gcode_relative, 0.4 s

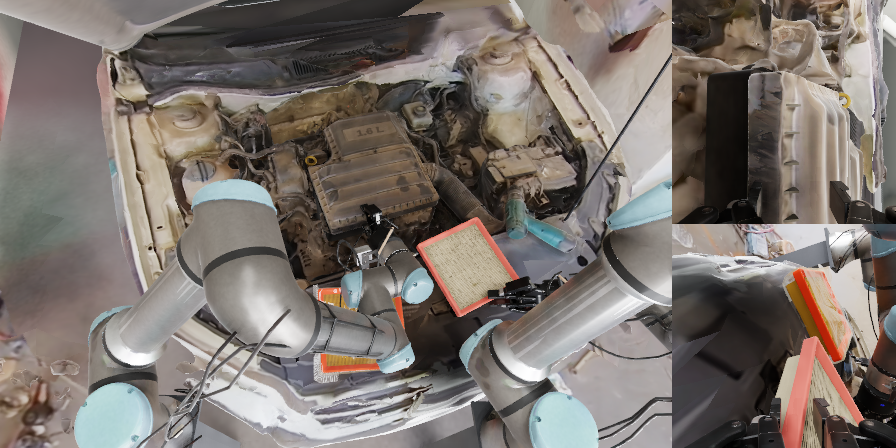R 315 -388 55, 9 91 -41, 19 39 90, 30. L 547 -71 66, 87 32 -37, 35 12 93, 57. Camera -86 24 983, 55 -1 -84, 1 -100 2

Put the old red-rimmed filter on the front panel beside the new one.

T1 G91 G1 X-0.1 Y-0.1 Z-6.8 A0.3 B0.1 C-0.2 S29.2
T2 G91 G1 X-0.1 Y-0.3 Z-0.3 A0.0 B0.1 C-0.1 S57.2
